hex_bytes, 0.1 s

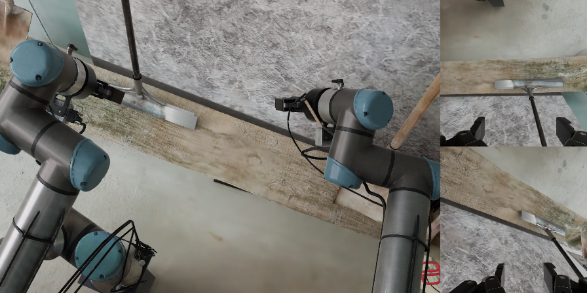R 164 1147 545, -42 80 43, -91 -37 -20, 52. L -267 1034 524, 10 94 32, -92 -3 38, 87. Camera 1994, 0 94 35, 100 0 0

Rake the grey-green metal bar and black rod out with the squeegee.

73D8AD8E47B77E77A067383E8167A480382280000A
